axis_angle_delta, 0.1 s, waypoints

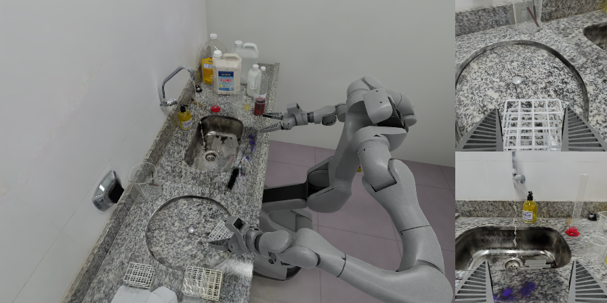R 366 -271 272, 93 -4 -35, -3 -100 2, 119. L 466 370 241, 64 -29 -71, -41 -91 0, 96. Camera 360 724 1153, 13 -64 -75, -98 -20 0

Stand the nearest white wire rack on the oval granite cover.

right gripper: 11.9
left position: 2.4 -1.8 -0.4; rotation: -0.01 -0.02 -1.00 8.5; gripper: 9.2
